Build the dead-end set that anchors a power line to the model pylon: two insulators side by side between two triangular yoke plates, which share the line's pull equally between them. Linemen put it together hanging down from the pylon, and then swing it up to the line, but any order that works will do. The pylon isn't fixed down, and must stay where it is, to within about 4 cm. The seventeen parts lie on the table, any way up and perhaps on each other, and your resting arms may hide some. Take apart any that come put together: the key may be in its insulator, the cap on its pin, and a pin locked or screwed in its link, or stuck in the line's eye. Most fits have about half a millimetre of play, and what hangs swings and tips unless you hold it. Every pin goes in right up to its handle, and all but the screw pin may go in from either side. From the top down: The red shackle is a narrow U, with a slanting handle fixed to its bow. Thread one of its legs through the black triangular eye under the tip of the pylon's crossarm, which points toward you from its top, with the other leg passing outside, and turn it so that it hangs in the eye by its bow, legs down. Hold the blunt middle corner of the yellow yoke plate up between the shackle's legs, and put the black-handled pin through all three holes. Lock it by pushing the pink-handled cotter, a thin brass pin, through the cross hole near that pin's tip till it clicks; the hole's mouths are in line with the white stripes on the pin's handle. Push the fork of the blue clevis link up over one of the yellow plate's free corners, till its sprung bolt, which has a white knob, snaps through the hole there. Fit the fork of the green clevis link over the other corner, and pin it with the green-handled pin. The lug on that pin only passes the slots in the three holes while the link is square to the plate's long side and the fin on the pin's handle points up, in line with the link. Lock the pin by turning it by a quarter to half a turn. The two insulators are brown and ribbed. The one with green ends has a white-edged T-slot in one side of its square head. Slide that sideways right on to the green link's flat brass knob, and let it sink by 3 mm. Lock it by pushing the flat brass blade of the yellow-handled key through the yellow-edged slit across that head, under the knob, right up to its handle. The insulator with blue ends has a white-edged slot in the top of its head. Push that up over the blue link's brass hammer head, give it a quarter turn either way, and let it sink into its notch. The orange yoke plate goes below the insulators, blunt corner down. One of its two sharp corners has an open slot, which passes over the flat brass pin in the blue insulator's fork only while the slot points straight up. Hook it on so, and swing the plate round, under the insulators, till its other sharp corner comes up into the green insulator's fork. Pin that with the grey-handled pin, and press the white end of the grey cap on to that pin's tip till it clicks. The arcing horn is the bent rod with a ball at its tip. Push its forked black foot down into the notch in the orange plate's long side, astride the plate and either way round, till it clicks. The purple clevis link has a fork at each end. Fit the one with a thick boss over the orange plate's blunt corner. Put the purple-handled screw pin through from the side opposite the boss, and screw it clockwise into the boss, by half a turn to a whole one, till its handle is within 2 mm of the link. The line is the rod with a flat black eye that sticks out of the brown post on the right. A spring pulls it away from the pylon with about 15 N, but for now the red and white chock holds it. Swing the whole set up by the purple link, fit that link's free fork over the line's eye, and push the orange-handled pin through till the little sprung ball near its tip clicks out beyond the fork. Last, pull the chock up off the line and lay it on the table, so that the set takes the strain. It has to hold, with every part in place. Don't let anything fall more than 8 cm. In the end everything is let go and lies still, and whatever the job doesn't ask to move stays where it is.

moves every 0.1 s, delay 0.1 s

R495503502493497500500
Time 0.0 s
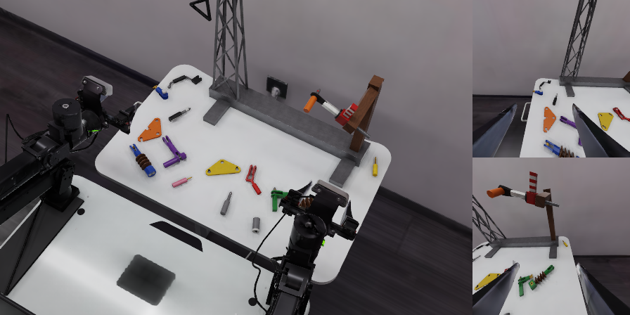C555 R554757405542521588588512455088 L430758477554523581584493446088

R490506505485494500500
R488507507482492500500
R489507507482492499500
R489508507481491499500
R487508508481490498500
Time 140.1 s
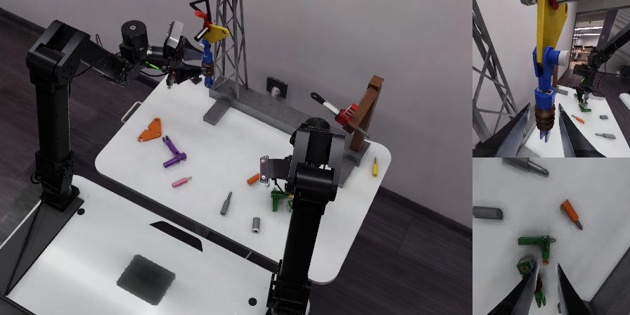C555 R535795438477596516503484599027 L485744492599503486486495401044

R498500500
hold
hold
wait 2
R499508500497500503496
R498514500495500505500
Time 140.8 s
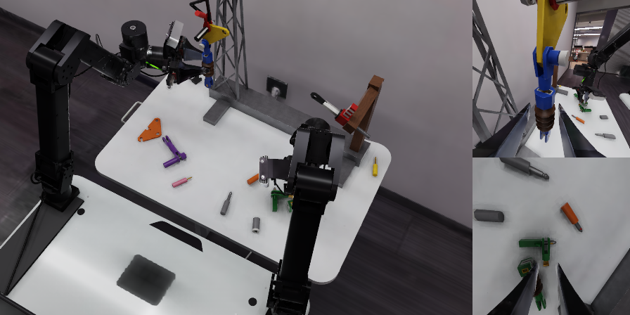C555 R534795438475596516503485599027 L485744492599503486486495401044

R498513499495500505500
R498510500496500504500
R499509501496500503500
R499509500496500503500
R499508499496500502500
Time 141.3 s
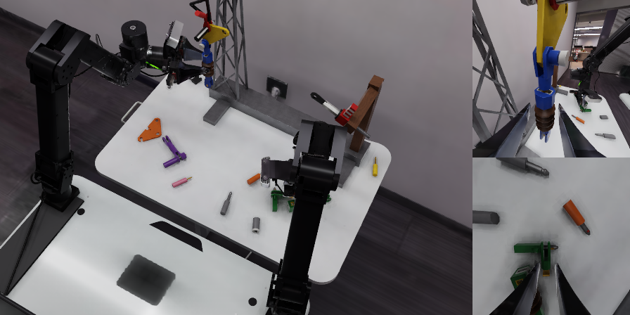C555 R534802438469595509505492600024 L485744492599503486486495401044

R499507499497500502500
R499507499497500502500
R499507499496500503500
R499505499497500502500
hold
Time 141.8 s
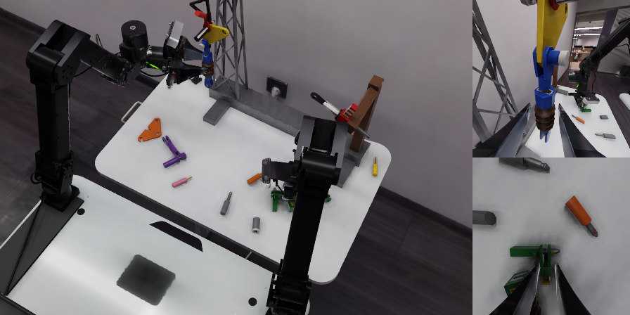C555 R534805438466594504505498600024 L485744492599503486486495401044

hold
hold
hold
R500499500500500500475
R500500500500500500475
R500500500500500500486
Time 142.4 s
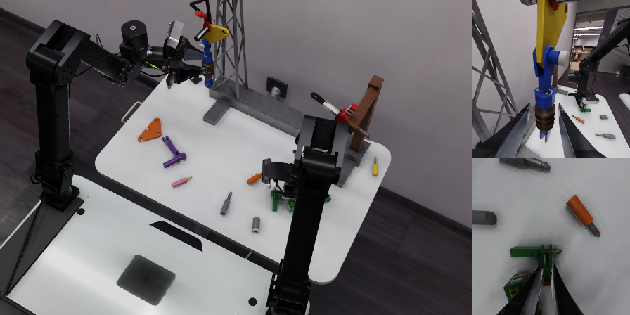C555 R534806438466594503505498600015 L485744492599503486486495401044

R500500500500500500486
R500500500500500500486
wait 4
R500490500505500497490 L490500501
R501480501509500495490 L480500502
R501472503512500493490 L473500503
R503472505513500492490 L473500502
R491480506507501493490 L477491497503495500500
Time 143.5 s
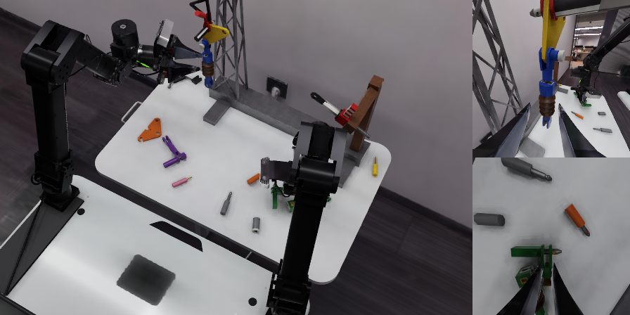C555 R533797437471595514504486599015 L476743494599503487487496401044

R480487508502502494490 L479482492506488500500
R471487512499504496490 L485481489508485501500
R472482516500507498490 L489487489507485501500
R475479517500508499490 L491493489505486502500
R478477519500509502490 L496496484505487502500
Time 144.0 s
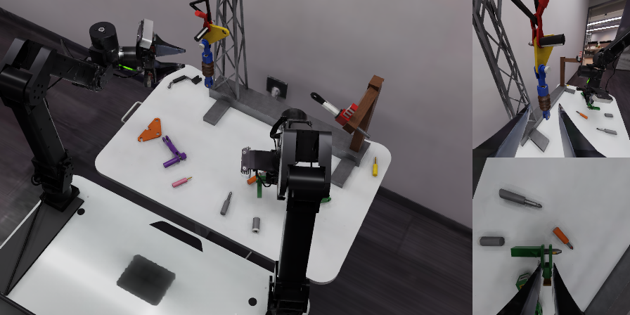C555 R522791442476596515506486599015 L469736489600504504504506400044

R481474521501510505490 L500499480506486503500
R482473522501510507490 L501501477506486503500
R486483514500507506490 L500502487504490502500
R488481515500507507490 L504506484504490503500
R489476518501508509490 L509509475505489505500
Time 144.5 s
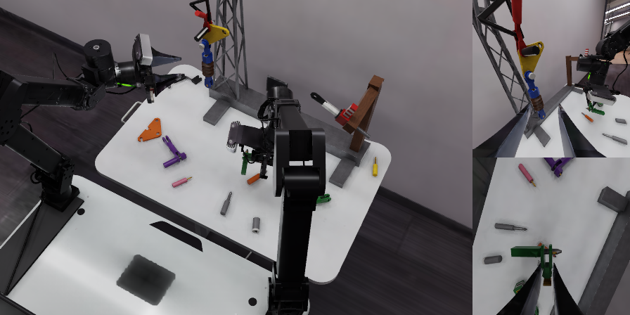C555 R514780451471594519520486597015 L469734478597506524522516404044

R487469524502509512490 L512509468507488505500
R490480516501506508490 L506508483505491504500
R493480515501506509490 L507506487505490505481
R494475518501507510490 L512502482507490506482
R491467523503508513490 L515502477509489506489
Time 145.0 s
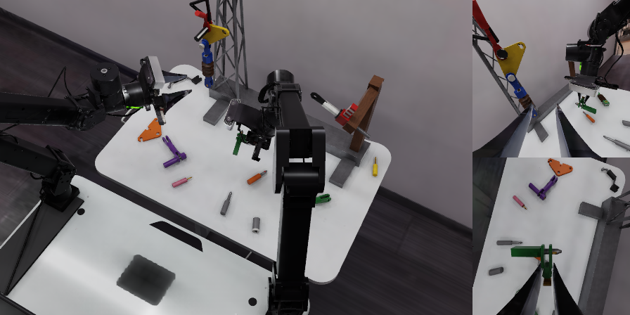C555 R511771458461589524530487595015 L474735467593508535532527409032

R492466523503507513490 L513499485510488506500
R493466521503507514490 L512494492510487506500
R493465522503507514490 L512489494510487505500
R494463521503506514490 L511488498510487505500
R495463520503505514490 L511487501510487505500
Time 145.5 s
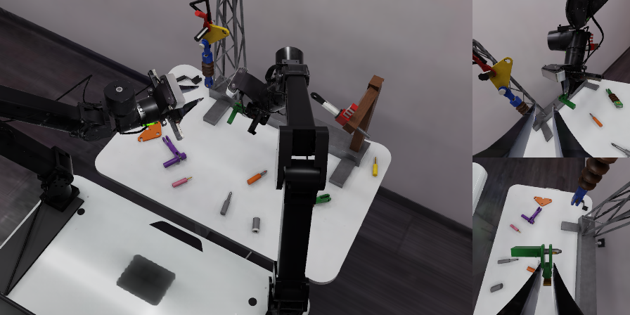C555 R508754469447577534544490589015 L482732459585509551543544421026

R495462519503504514490 L511486503510487505500
R496475513502503510490 L506491502506491503500
R495474511503502510490 L505491505506491502500
R495468513503503511490 L508488507506490503500
R495459517505503514490 L510485508508488503500
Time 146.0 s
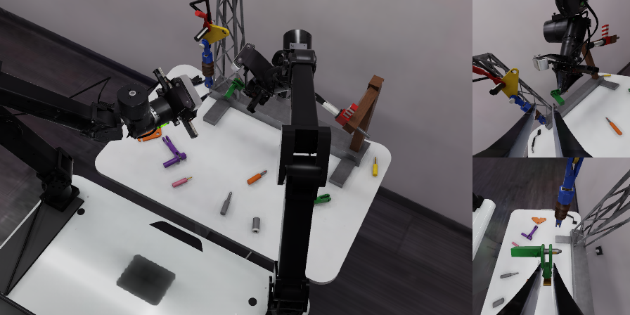C555 R507743475438568539549495587015 L485727460577507563550555433026

R497470512504502510490 L506490506505491502500
R496472509503501510490 L504493508505491503500
R496471510503501510490 L505491509505491503500
R495468509504500511490 L506491509505491503500
R496472508504500509490 L505493507504492502500
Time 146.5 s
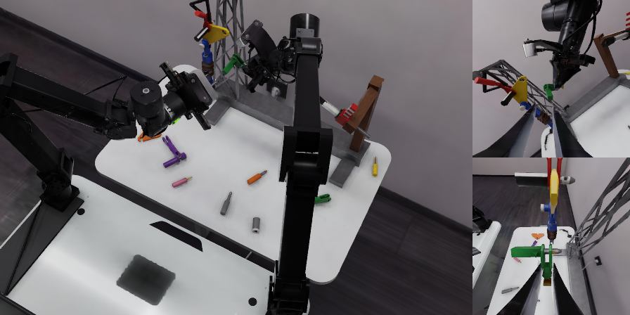C555 R505729481429554544552499585015 L489722464566504575556563447026

R497477507503500507490 L504494506503493502500
R498485505502500504490 L503495507503493502500
R499491502502500503490 L503495509503493502500
R499496501 L503496508502493502500
R499496502 L503496508502493502500
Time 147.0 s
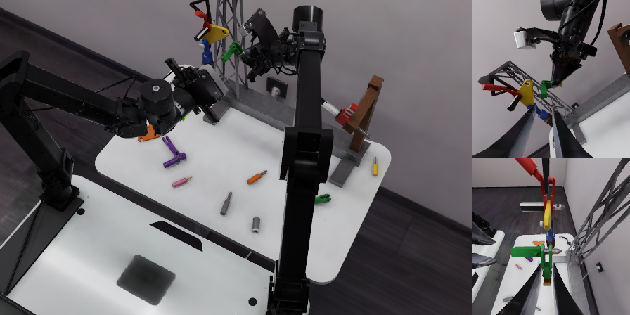C555 R505725482426550545553502585015 L490719467559502581559567455026

R499493502 L502497508502493502500
R499493501 L502498508502494502500
R499494501 L502497508502494502500
R500495500 L501498505501496501500
R500497500 L500499502
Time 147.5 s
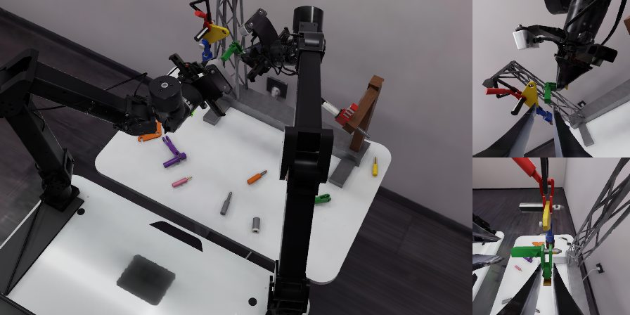C555 R505724483425549546553501585015 L491718470552502586560570462026

R500497500
R500498500
hold
hold
hold
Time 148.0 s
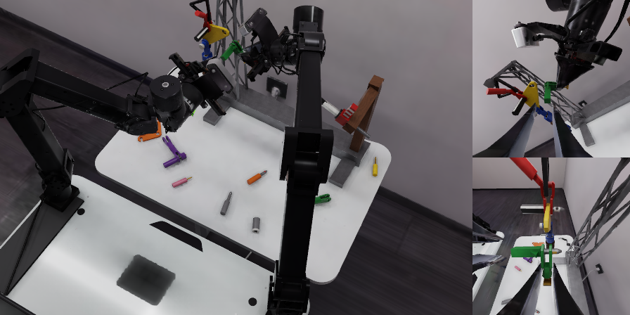C555 R505724483425548546553501585015 L491718470551502586561570463026

hold
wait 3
L503502503501500499500
L506503505501500497500
L508502509
L508500510
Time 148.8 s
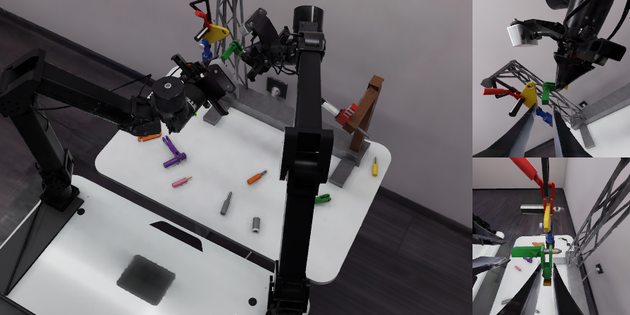C555 R505724483425548546553501585015 L492719472550500587562570464026

L508498509
L505499505
L505500504
L505501505
L506501506
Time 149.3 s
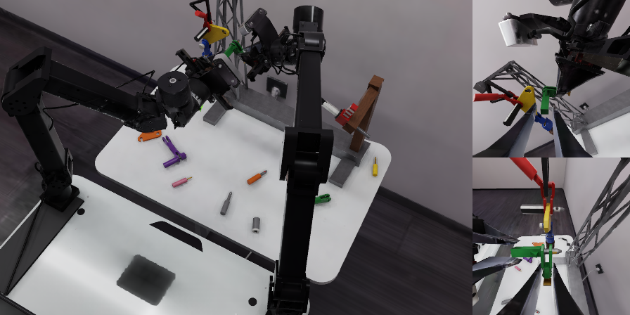C555 R505724483425548546553501585015 L494718475550499587563569465026

L506500506
L506500506
L504501503
L502502501
L502502500
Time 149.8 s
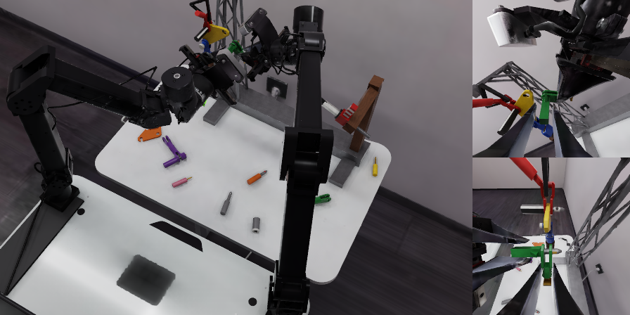C555 R505724483425548546553501585015 L496718478549499587563569465026

L502502500
L501502500500501500473
L501501500500501500473
L500501500500500500486
L500501499500500500489
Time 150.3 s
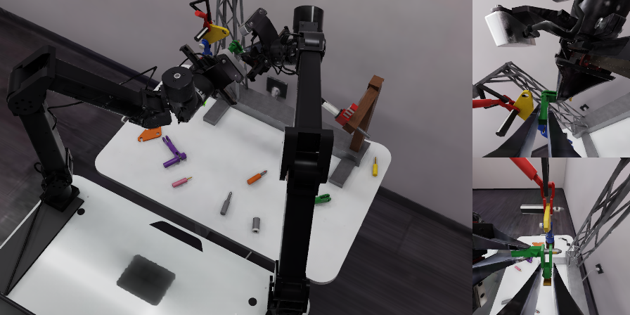C555 R505724483425548546553501585015 L496718478550499587563569464012

L500501499500500500489
L500501499500500500489
L500501499
L500500500
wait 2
L500500500488501481490
L500501500477502462490
L500501500469503449490
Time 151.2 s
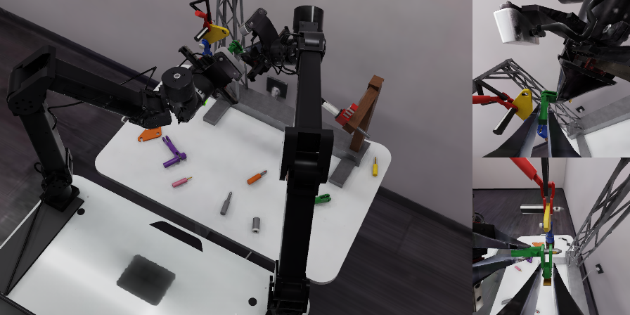C555 R505724483425548546553501585015 L496718478550499586571557459012

L500500500467503446490
L501500500466503445490
L501501499466503445490
L501501499467503445490
L501500499467504445490
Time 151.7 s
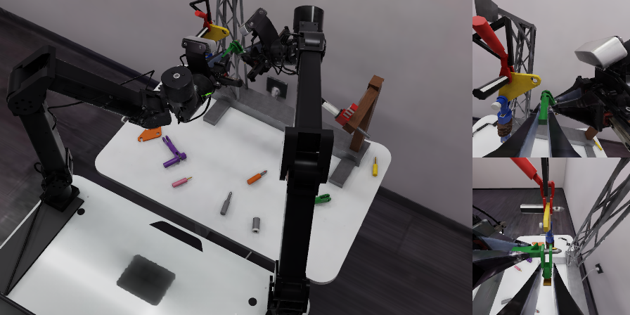C555 R505724483426548546553500585015 L497718478551499586580465452012

L501500499479503465490
L501500499490502484490
L501500499497502496490
hold
hold
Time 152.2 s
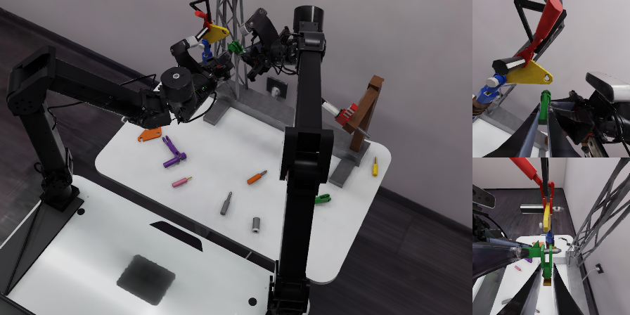C555 R505724483425548546553501585015 L497718478552498586557426464012

hold
hold
hold
hold
hold
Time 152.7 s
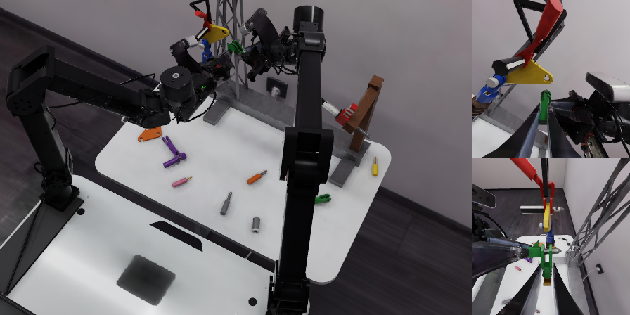C555 R505724483425548546553501585015 L497717478552499585557426464012

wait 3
L501500498
L500501497501500501490
L499501496
L498500495501500502490
L498500494
L499501494
R502501501 L500501495
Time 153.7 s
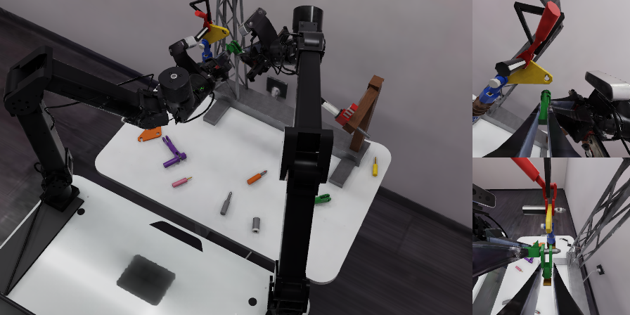C555 R504724482425548545552501585015 L496717477552499585558427463012

R503500502 L500501495
R503500502 L501501495
R503500502 L501501496
R502500502 L501501496
R502500502 L501501496
R502500502 L501501496
R503500502 L502501496
R503500502 L502501497
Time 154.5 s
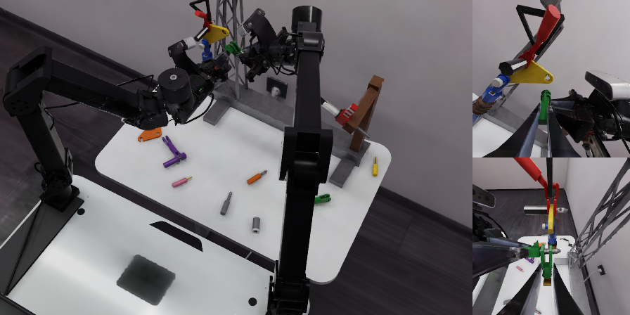C555 R503724482424548544551502586015 L496717477552499586559428464012

R503500503 L502500497
R503500503 L502500498
R503500503 L502501498
R503500503 L502501498
R503500502 L502500498
R502500502 L502500497
R502500502 L502501498
R502500502 L502501498
R502500502 L502501498
R502500502 L501500497502502505490
R502500502 L501500497504503509490
R503500502 L501500496502503507490
L501500497500502502490
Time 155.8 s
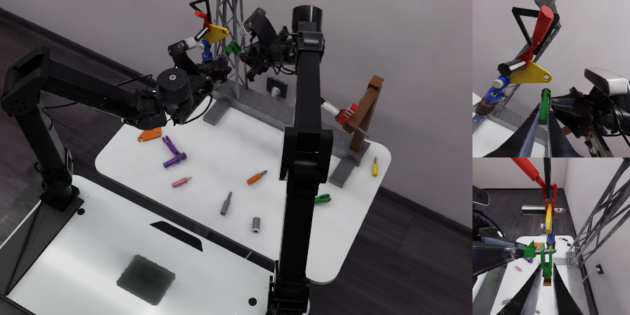C555 R507724484427549549555499584015 L496718475554500584562433460012

R493500494498497501490 L498500502496500495490
R489500492497496502490 L496498505494498490490
R490500493498496502490 L495499504497498495490
R491501494498496502490 L495499503501498502490
R492500495499496502490 L496499504502498503490
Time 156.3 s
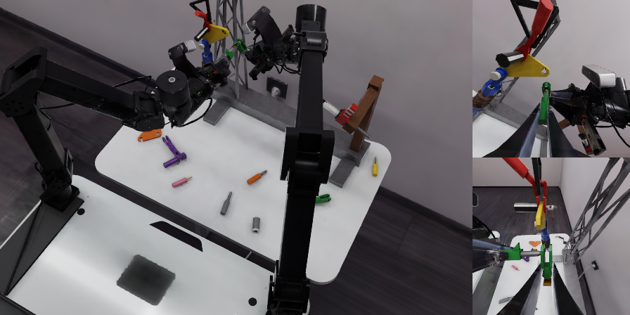C555 R507724484428550549556499583015 L496718473556501583559429462012

R493500496499497502490 L497498506502498502490
R494500497499497502490 L498499506
R494499497499497502490 L498498506
R496499498 L499498506
R497499498 L499498505
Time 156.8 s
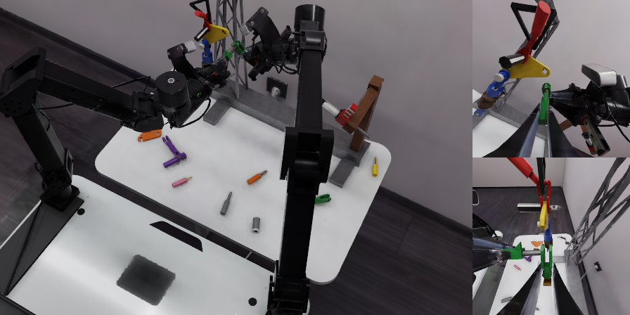C555 R506724483427550546554501584015 L495718473554501584561431461012

R498499499 L500498504
L501499503
R504500502
R504500503
R504500503
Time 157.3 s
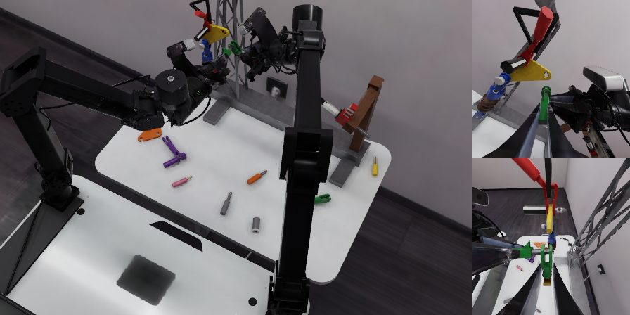C555 R504723482425549544552502586015 L495717474553500585561431462012

R504501502
R504501502
R503501502
R503501502
R503501502 L500501497
R502501502 L500502496501500502490
R502501502 L499502495499500498490
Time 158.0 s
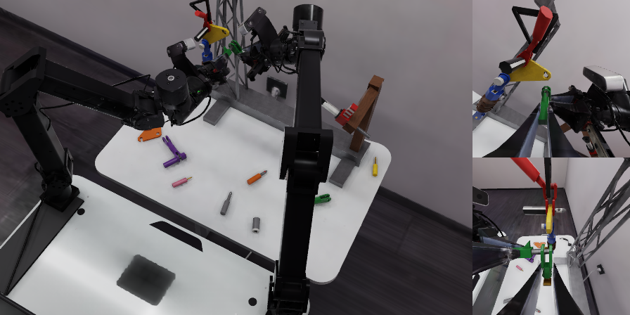C555 R504723482425549544552501586015 L495717474554500584561431461012

R502501502 L499502495496501494490
R502501502 L498502494497501497490
R502501501 L497502492501500502490
L498501494502500503490
L498500496
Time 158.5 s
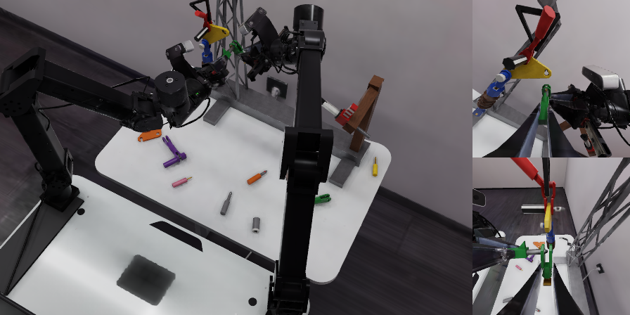C555 R505724482425549545552501585015 L495718473554501584560430462012

L499499498
L498499498
R498500498 L498499499
R498500498 L498499499
R498500498 L498499500
R498500498 L498499500
